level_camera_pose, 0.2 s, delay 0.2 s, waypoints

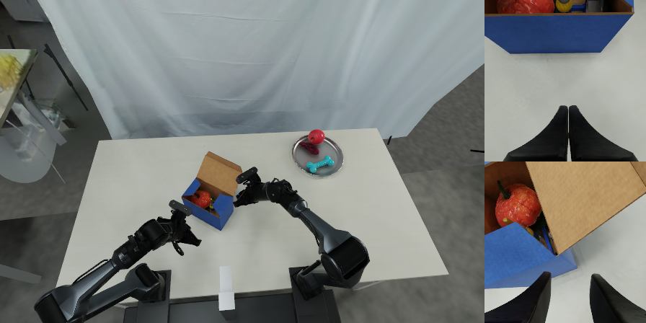R 27 865 429, -47 82 32, 77 20 61, 30. L -168 874 297, 22 90 37, 87 -1 -49, 0. Camera 1054, 2 83 56, 100 -3 0
R507716357453582532577520561030 L458719324522590537587499451000

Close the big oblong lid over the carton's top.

R517726375434568531567535566072 L458718325522590537587499451000
